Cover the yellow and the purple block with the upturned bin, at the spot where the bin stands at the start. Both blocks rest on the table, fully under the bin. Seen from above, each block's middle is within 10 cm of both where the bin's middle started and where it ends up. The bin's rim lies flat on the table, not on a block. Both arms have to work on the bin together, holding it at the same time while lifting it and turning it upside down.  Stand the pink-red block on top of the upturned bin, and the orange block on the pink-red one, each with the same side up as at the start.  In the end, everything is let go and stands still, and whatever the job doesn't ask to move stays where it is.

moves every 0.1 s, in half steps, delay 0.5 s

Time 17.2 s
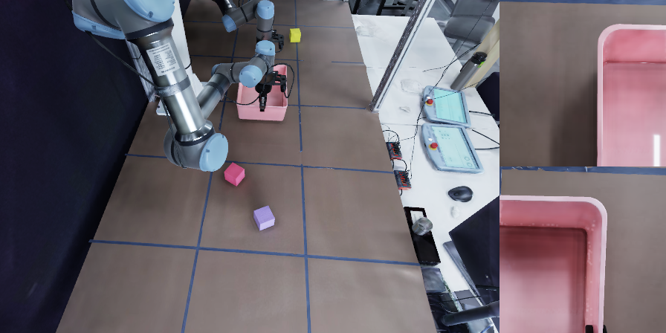C555 R515732496499600500495500400007 L519732575500600500495500400007

R486502502 L494504498
R488502504 L492504498
R488502504502502500493 L492506500
R490502504 L494504500
R490502504 L494504500
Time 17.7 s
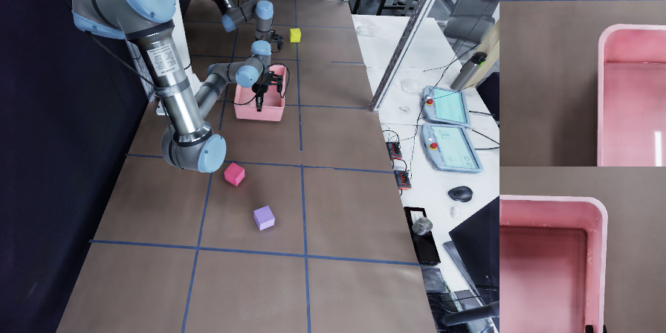C555 R512733496500600499492499400007 L518732575500600501493501400007

R492502504 L494504500498502498493
R492502504 L496504500
R492502504 L496504498
R494502502 L496504498
R494504502 L496506498
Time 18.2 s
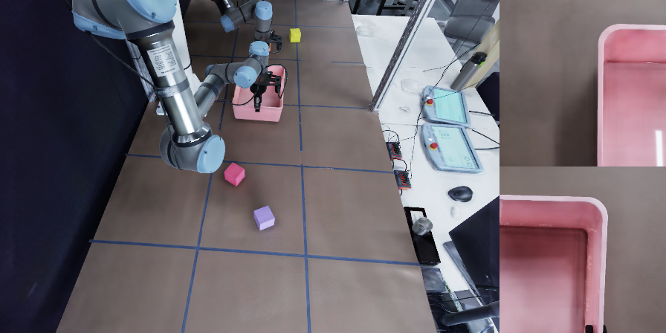C555 R510733496500600500492500400007 L516733575500600501492501400007

R494504502 L496506498
R494504502 L496506498
R494506504 L496506500
R494506504 L496508500
R494504504 L496506500
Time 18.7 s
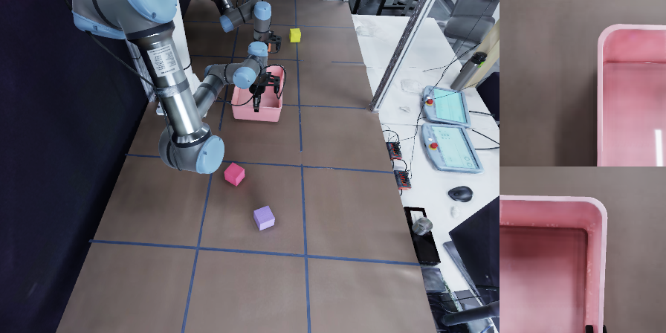C555 R509734496500600500491500400007 L516733575500600500491500400007

R496504502 L496506500
R498502502 L498504498
hold
hold
hold
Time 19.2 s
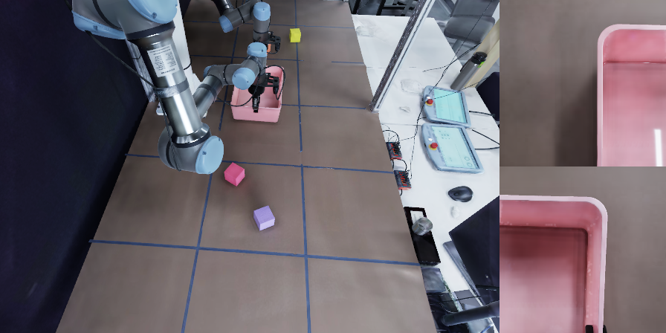C555 R508735496500600500491500400007 L515734575500600500491500400006

R500500502500500500540 L500502498500500500540
R500500502500500500540 L500500500500500500540
R500498502500500500540 L500500500500500500540
R500498504500500500540 L500498500500500500540
R500486500500500500540 L500486500500500500540
R500476500500500500540 L500474500500500500540
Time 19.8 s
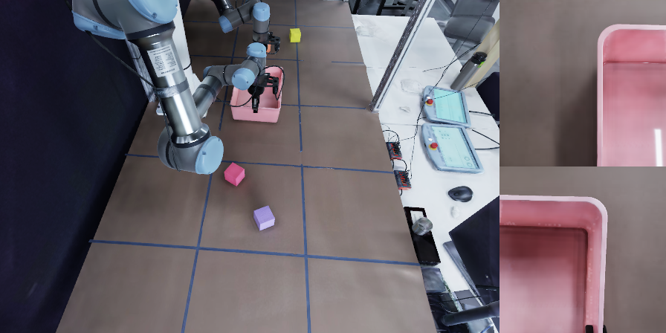C555 R508735496500600500491500400007 L515735575500600500491500400006

R500464498500500500540 L500464500500500500540
R502456498500500500540 L502456500500500500540
R502452498500500500529 L502452500500500500533
R502450498500500500515 L502450500500500500520
R502448498 L500448500500500500506
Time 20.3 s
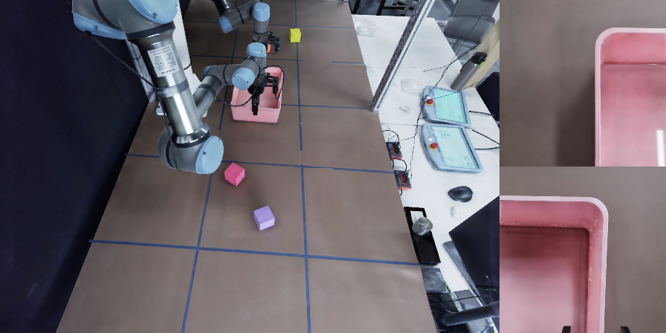C555 R507735497500600500491500400047 L515734575500600500491500400046

R502448498 L500448502
R502452498 L500452502
R502456498 L500454502
R502468498 L502466502
R502478498 L502478500
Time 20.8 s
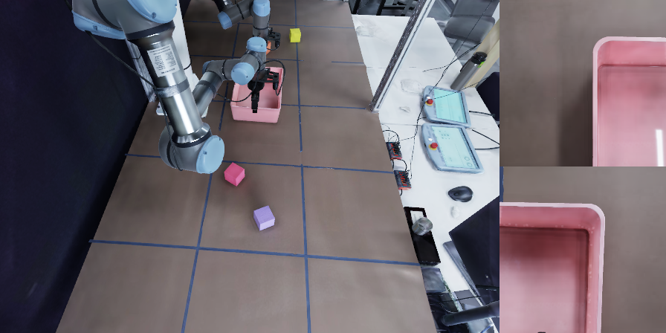C555 R507729497500600500491500400087 L515728575500600500491500400086

R502486498 L502486500
R502492498 L502492500
R502496498 L500494500
L500496502
hold
